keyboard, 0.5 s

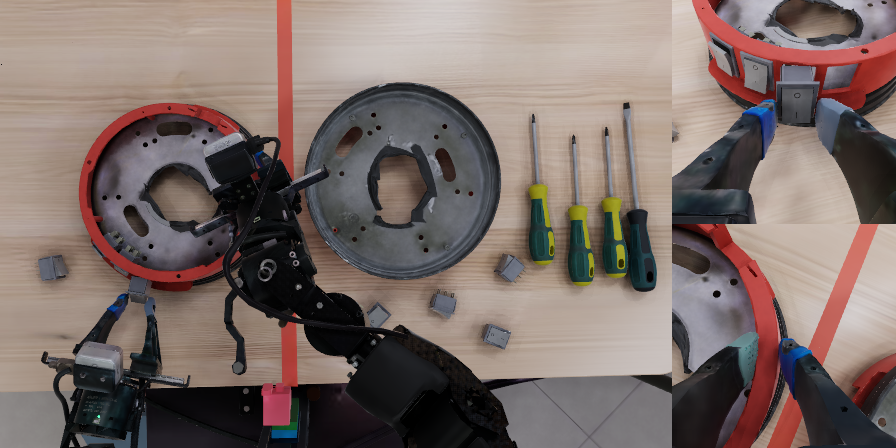R -79 738 79, -22 73 64, 91 -8 41, 13. L -213 743 -94, 15 42 90, 98 3 -17, 24. Camera 808, 4 100 0, 100 -4 0

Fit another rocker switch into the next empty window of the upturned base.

R> x13 L> d4 r1 w2 x24
